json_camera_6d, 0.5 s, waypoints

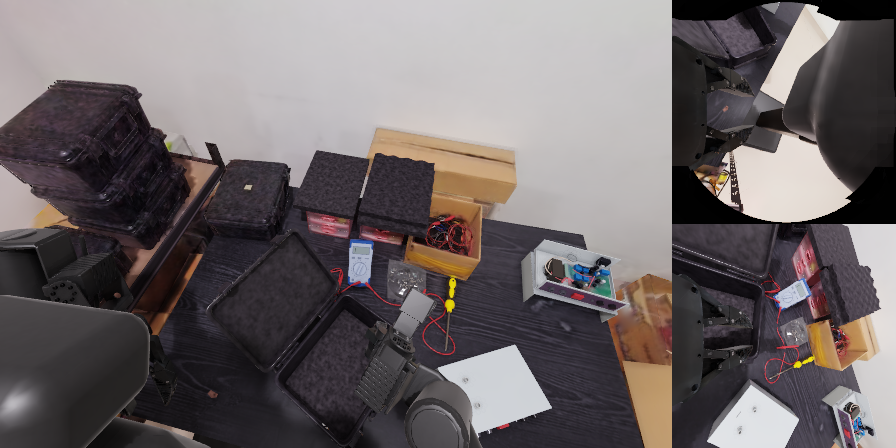R 128 247 690, 20 11 97, 84 48 -23, 36. L -320 307 534, 21 93 29, -97 24 -9, 59. Camera 861, 0 -59 -81
{"right": {"position": [0.128, 0.247, 0.690], "rotation": [0.498, -0.867, -0.001, 0.845, 0.485, -0.227], "gripper": 0.036}, "left": {"position": [-0.320, 0.307, 0.534], "rotation": [0.155, 0.264, -0.952, -0.966, 0.243, -0.090], "gripper": 0.059}}

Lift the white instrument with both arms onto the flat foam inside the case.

{"right": {"position": [0.185, 0.208, 0.775], "rotation": [0.491, -0.857, 0.154, 0.851, 0.435, -0.293], "gripper": 0.037}, "left": {"position": [-0.320, 0.307, 0.534], "rotation": [0.155, 0.264, -0.952, -0.966, 0.244, -0.090], "gripper": 0.058}}
